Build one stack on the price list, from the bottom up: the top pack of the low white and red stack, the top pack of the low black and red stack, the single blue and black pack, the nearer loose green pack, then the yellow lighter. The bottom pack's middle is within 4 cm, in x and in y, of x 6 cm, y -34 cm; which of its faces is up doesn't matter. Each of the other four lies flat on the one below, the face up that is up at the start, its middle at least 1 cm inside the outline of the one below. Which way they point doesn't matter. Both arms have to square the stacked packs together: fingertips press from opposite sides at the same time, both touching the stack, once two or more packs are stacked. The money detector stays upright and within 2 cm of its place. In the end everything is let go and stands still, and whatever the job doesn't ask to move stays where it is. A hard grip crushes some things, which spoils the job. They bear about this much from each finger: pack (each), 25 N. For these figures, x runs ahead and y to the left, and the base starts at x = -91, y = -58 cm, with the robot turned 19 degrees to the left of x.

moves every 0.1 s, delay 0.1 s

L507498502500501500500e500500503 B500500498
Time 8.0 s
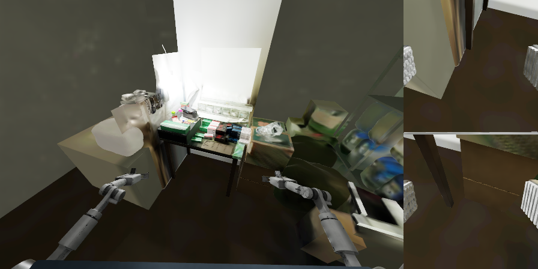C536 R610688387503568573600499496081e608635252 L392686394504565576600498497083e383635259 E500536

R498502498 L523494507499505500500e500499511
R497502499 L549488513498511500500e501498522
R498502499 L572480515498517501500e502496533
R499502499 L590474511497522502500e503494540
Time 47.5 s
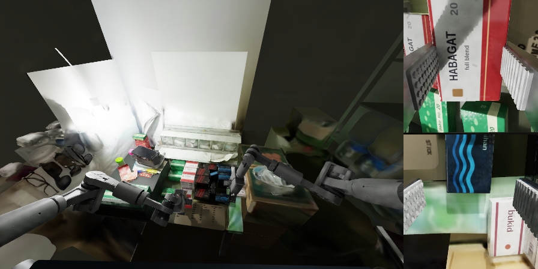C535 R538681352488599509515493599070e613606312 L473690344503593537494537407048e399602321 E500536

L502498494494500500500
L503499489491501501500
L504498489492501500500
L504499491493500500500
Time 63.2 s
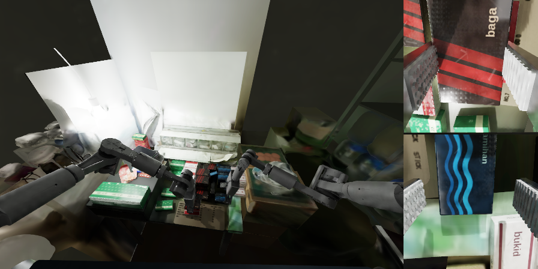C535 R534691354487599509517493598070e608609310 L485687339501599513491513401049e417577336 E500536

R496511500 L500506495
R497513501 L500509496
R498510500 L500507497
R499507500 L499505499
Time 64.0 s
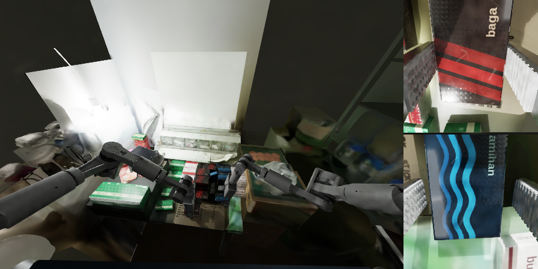C535 R532697355487599509518493598065e605611308 L485691337501599513491513401065e418579334 E500536

R500500500500500500492 L500500500500500500505
R500500500500500500492
R500500500500500500492
R500500500500500500492
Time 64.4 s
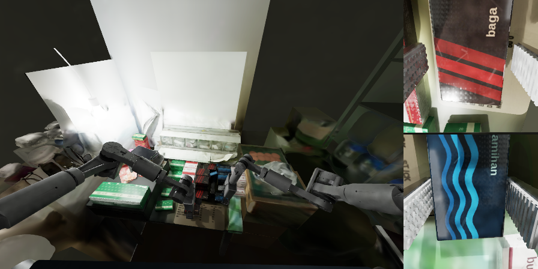C535 R532697355487599509518493598054e605611308 L485691337501599513491513401068e418579334 E500536

R500500500500500500493
hold
hold
hold
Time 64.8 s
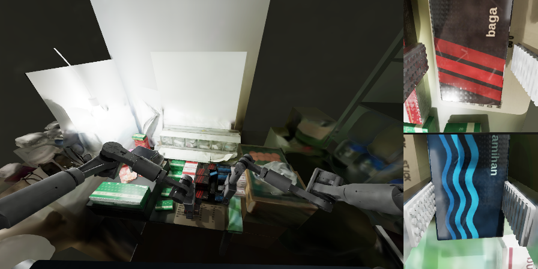C535 R532697355487599509518493598049e605611308 L485691337501599513491513401068e418579335 E500536

hold
R501495500 L500494499
R502490499 L500488499
R502488499 L500487498
R501491500 L501490499
R501490500 L496492501499499500500
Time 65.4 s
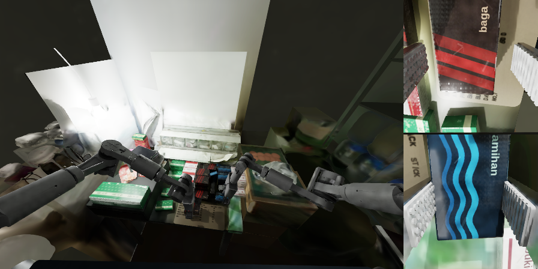C535 R532693354487599509517493598049e606610309 L485687336500599513491513401068e416577336 E500536

R502487499 L491492502
R501486500 L490493501499499499500
R501487500 L490493501499498499500
R502487499 L489493502
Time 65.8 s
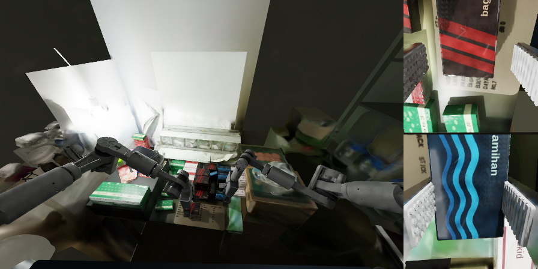C535 R533688353487599509517493598049e607609310 L481683337501599511493511401068e413575337 E500536

R502486499 L490493501499499500500
R501490500 L493495501
R496494500 L492498502499499500500
R493494499500499500500 L488500502498498500500
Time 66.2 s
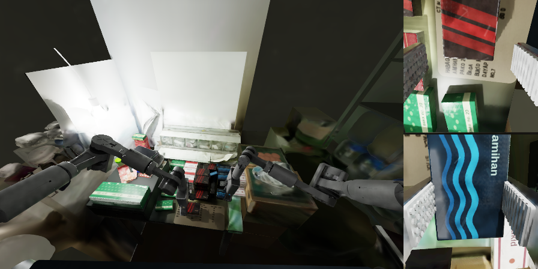C535 R534683353488599509518493598049e608608312 L477681337500600510495510401068e408573338 E500536

R491493499 L486500503
R491493499 L486500503499499500500
R491493499 L486500502
R492493499500499500500 L487500502499498500500
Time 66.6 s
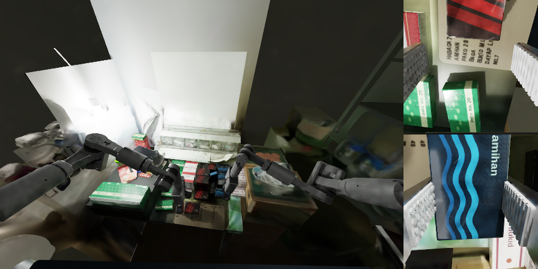C535 R530680353487599509517493598049e606607313 L471681338500600508497508400068e403573339 E500536

R492492499 L486500503
R494495499 L490500502
R491498499 L490501502498499500500
R488500499500499500500 L488500502
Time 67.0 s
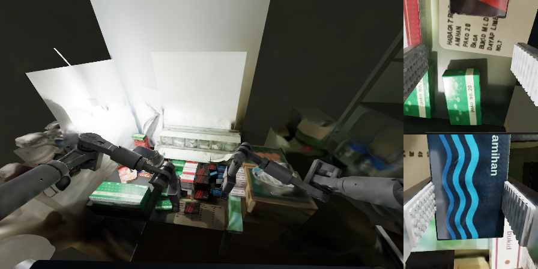C535 R527678352487599509516493599049e603606314 L467681339500600506498506400068e398572339 E500536

R487500499 L486500503499498500500
R487500499 L486500502
R487501499 L486500502499499500500
R487501498500499500500 L486500503498498500500
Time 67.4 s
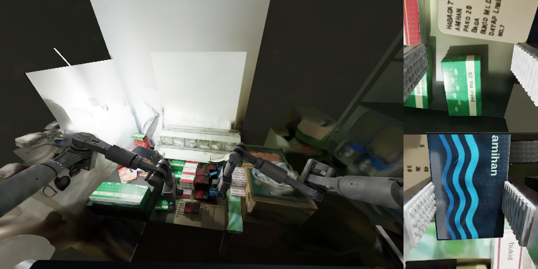C535 R521678352487599509515493599049e598606315 L460681340500600505501505400068e392571339 E500536

R487500498 L486500503
R491500499 L491500502
R490500499 L490500501499499500500
R488500499500499500500 L488500502
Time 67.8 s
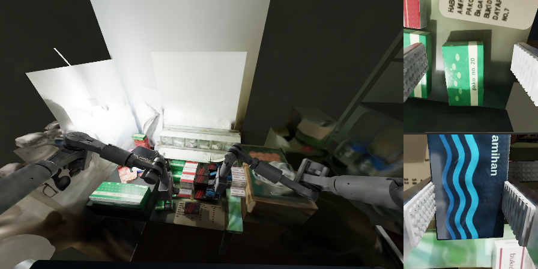C535 R517678352487599509514493599049e593605315 L456681341500600503503503400068e388571339 E500536

R487500499 L487500503499499500500
R487501499 L486500502498498500500
R487500499 L486500503
R487500499500499500500 L486500503499499500500
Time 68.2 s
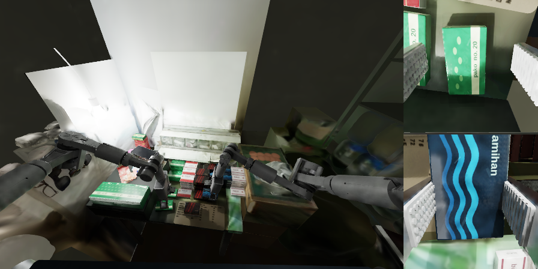C535 R511679351487599509513493599049e589605315 L450681343500600501505501400068e383570338 E500536

R487500499 L486501502499498500500
R491500499 L490501502
R490501499 L496500501
R487501499500499500500
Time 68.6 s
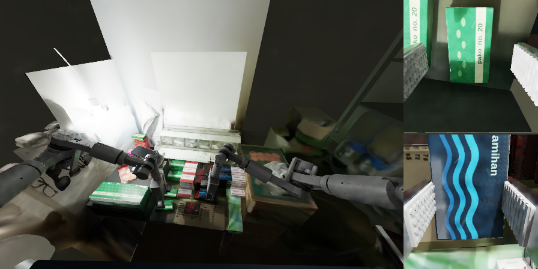C535 R507679351487599509513493599049e584604315 L446681343500600500506500400068e379569337 E500536

R485500498e490492505
R486500499e490492505
R487500499500499500500
R487500499
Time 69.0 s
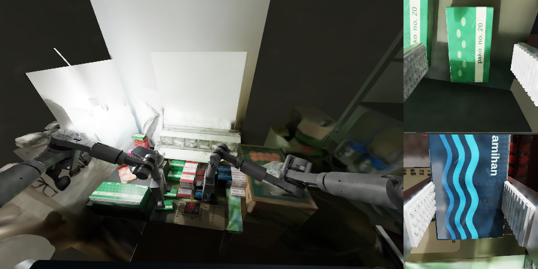C535 R501679351487599508511493599049e580602316 L446681343500600500506500400068e379569337 E500536

R488500499
R493500499
R494500499500499500500e497493505
R492500499e495491506
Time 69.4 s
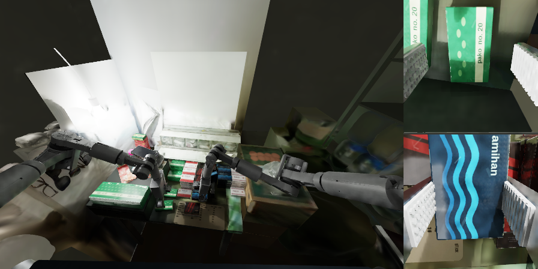C535 R497679350487599508510493599049e576600316 L446681343500600500506500400068e379569337 E500536

R492500500
R492500500
R493500500
R494500500500499500500
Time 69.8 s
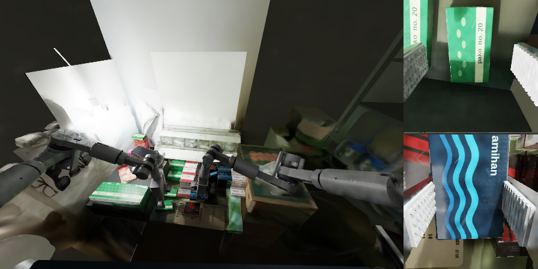C535 R494679350487599508510493599049e573598318 L446681343500600500506500400068e379569337 E500536

R495500499
R495500499e498493505
R495500500e498492506
R497500501
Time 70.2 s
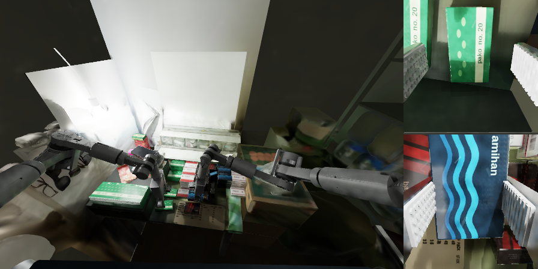C535 R491679350487599508509493599049e571596318 L446681343500600500506500400068e379569337 E500536

R496500500
R496500500
R495500499
R495500500e498493504
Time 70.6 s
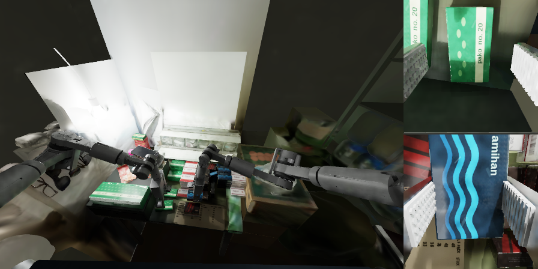C535 R490680350487599508509493599049e570595319 L446681343500600500506500400068e379569337 E500536

R496500500e498492505
R497500501
R496500499500499500500
R496500500
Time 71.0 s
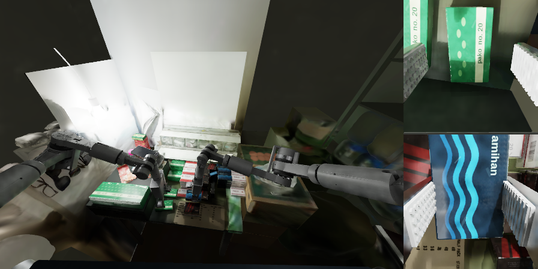C535 R488680350487599508509493599049e568593320 L446681343500600500506500400068e379569337 E500536

R498500500
hold
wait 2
R499500494 L498505500
R499501488 L497511500
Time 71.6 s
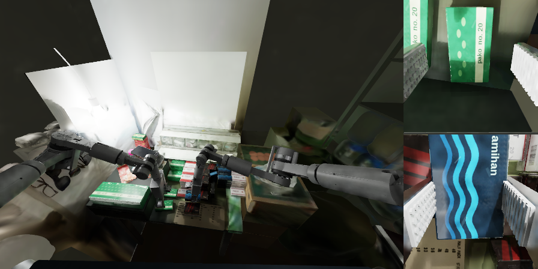C535 R488680349487599508508493599049e568593319 L446681343500600500506500400068e379570337 E500536

R500502486 L497513499
R500501488 L497511499
R499502489 L497511499
R499503488e503499502 L497513500
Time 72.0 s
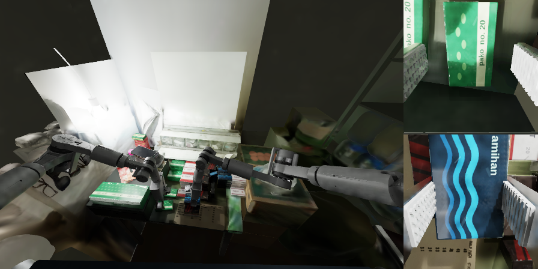C535 R487681343487599508508493599049e569595318 L444687344500600500507500400068e379573336 E500536

R500504487e503499502 L497514499
R501504488 L497514499
R500503491 L498509499
R500506494 L499510499
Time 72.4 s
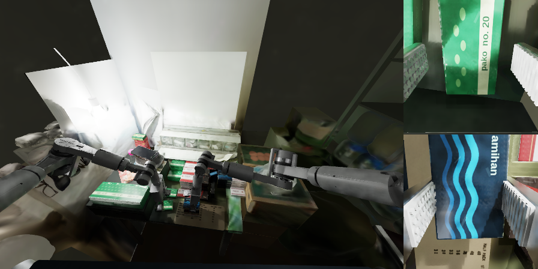C535 R487682338487599508508493599049e569595318 L443691344500600500507500400068e379575335 E500536

R500510495 L500513500
R500508497 L499509499
R500505499e500496504 L500506499
R500505499e500495504 L500507500
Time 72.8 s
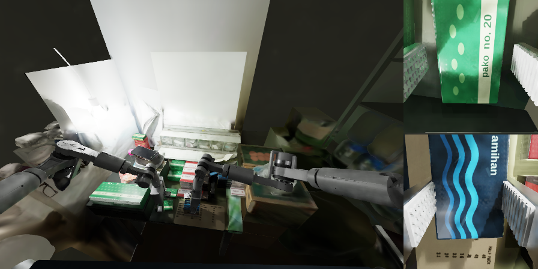C535 R486685337486599508508493599049e569596317 L443695344500600500507500400068e379577334 E500536

R501503501501501500521 L500504500499500500495
R500501500500501500521 L500501500499500500495
R500500500500500500517 L500500501500500500495
R500500500500500500506 L500500500500500500492
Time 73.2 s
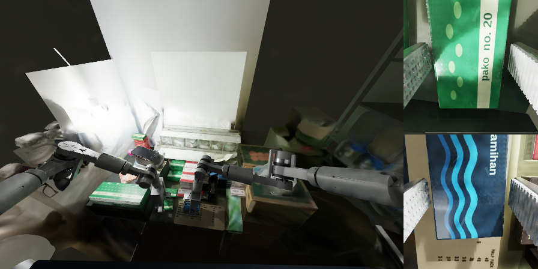C535 R486685337487599508509493599068e569595318 L443697343500600499507499400063e380578334 E500536

L501500500500500500492
L500500500500500500492
L500500500500500500492
L500500500500500500492
